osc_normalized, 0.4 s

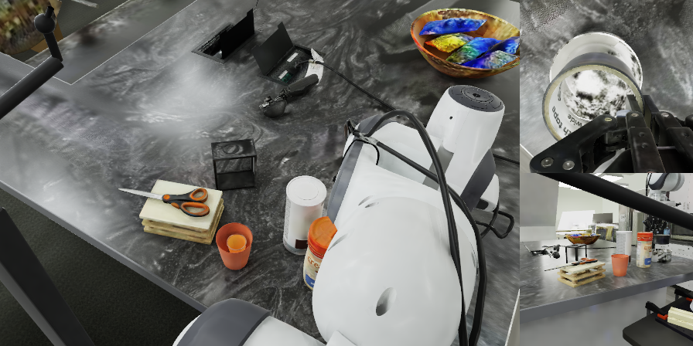R 350 -89 143, 0 1 -100, 71 70 0, 8. Camera -195 -1 856, 63 24 -74, 37 -93 1

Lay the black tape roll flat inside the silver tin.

[-0.009, 0.011, -0.130, 0.000, 0.000, 0.000, 1.00]
